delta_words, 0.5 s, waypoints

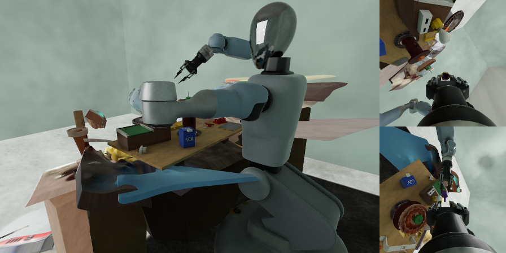R -71 95 1196, -75 65 -15, -66 -75 6, 32. L -127 143 1158, 26 -1 97, -79 -57 21, 34. Camera 1052, 0 29 96, 100 1 0

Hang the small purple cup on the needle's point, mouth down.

R left 12 down 11 near 3 tipaway 0 open 1 L right 1 tipaway 0 close 34
